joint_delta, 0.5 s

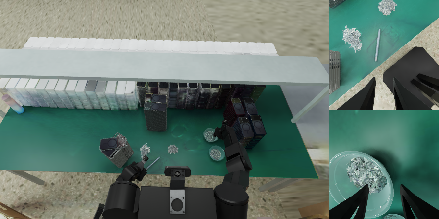R joints -44 25 37 -31 -62 -4 57, 553 -352 54, 21 18 -96, -25 -94 -23, 49. L joints -18 -24 -7 127 26 -18 -74, 245 173 192, 40 -31 -86, -63 -78 -1, 27. Camera -108 48 1356, 57 0 -82, 2 -100 1

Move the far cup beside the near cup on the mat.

R610611489015572195571501 L500500500500500500500501
